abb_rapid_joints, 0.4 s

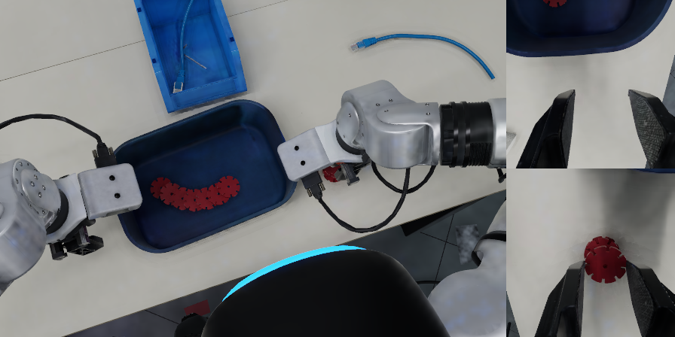R joints -77 -68 80 -28 25 59 53, 236 -152 36, -1 6 -100, 100 3 -1, 31. L joints -108 81 -104 -24 -39 42 -57, 242 174 100, -1 -13 -99, -100 -1 1, 41. Camera 75 26 693, 28 -10 -96, -32 -95 0
T_ROB_R: MoveAbsJ [-76.5,-68.0,79.7,-28.1,25.1,59.0,52.9], vmax, fine, tool0;
T_ROB_R: g_MoveTo 30.6;
T_ROB_L: MoveAbsJ [-107.8,80.7,-103.6,-24.3,-39.4,42.3,-56.6], vmax, fine, tool0;
T_ROB_L: g_MoveTo 41.0;

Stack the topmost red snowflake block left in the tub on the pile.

T_ROB_R: MoveAbsJ [-74.2,-66.5,80.4,-26.9,24.7,58.8,50.4], vmax, fine, tool0;
T_ROB_R: g_MoveTo 25.5;
T_ROB_L: g_MoveTo 40.4;
